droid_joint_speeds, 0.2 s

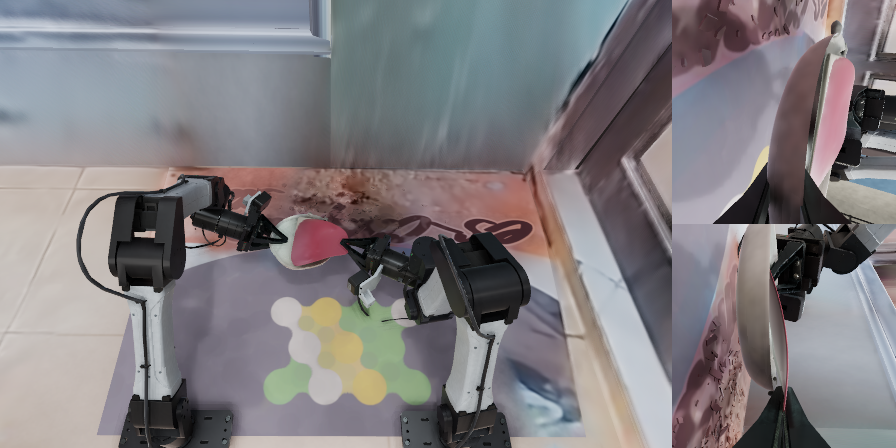R joints 11 115 29 82 -51 -92, 354 -57 107, 47 88 -5, 4 3 100, 2. L joints -2 132 92 -66 69 14, 382 92 77, -13 -93 -35, -1 -36 93, 13. Camera -110 -25 861, 57 -1 -82, 0 -100 1

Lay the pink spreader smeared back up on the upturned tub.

[-0.05, -0.27, -0.01, -0.24, -0.08, -0.04, 1.00, 0.00, 0.00, 0.00, 0.00, 0.00, 0.00, 1.00]
